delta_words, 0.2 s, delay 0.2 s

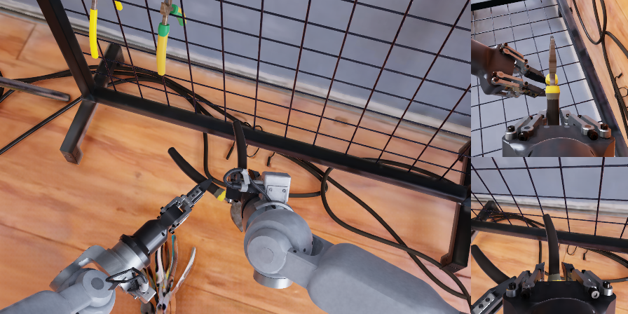R 13 1019 418, -16 72 67, 98 21 1, 27. L -52 1016 394, 68 8 73, -22 97 9, 19. Camera 1254, 0 92 40, 100 0 0

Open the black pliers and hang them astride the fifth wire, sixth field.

R right 2 up 8 near 8 tipaway 0 open 3 L close 19
